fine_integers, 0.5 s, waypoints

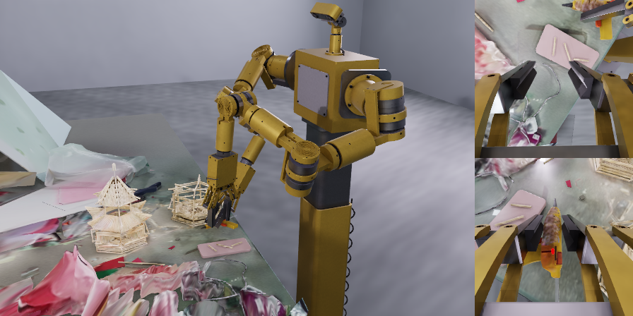R 473 159 58, 62 30 -72, 42 -91 -2, 27. L 495 290 132, 4 -10 -99, -92 -40 0, 50. Camera 937 1679 869, -32 -88 -34, -94 34 0
47294,15861,5839,-26997,-5760,-10742,2738,49475,28993,13181,25756,-16848,1427,4954

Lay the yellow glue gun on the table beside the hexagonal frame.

46013,15554,3295,-27196,-6051,-10449,1502,49469,29092,12965,25789,-16801,1387,5006
